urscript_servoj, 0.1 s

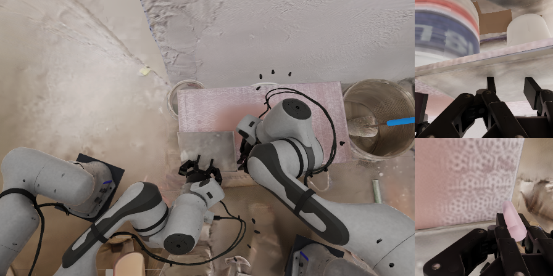R joints -15 -1 67 -127 24 115 -77, 236 -45 348, -36 10 -93, -85 -44 29, 18. L joints -2 -67 -83 -151 -39 137 -56, 204 76 337, 66 4 -75, -6 100 -1, 42. Camera 120 71 1242, 18 3 -98, 34 -94 4
servoj([-0.2571, -0.0259, 1.1676, -2.2103, 0.4221, 2.0093, -1.3411]) # right
rq_move(202) # right
servoj([-0.0280, -1.1752, -1.4508, -2.6302, -0.6793, 2.3868, -0.9690]) # left
rq_move(135) # left

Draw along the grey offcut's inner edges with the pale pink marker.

servoj([-0.2522, 0.0069, 1.1770, -2.2032, 0.4025, 2.0161, -1.3004]) # right
rq_move(254) # right
servoj([-0.0153, -1.1711, -1.4697, -2.6281, -0.6880, 2.3924, -0.9792]) # left
rq_move(134) # left
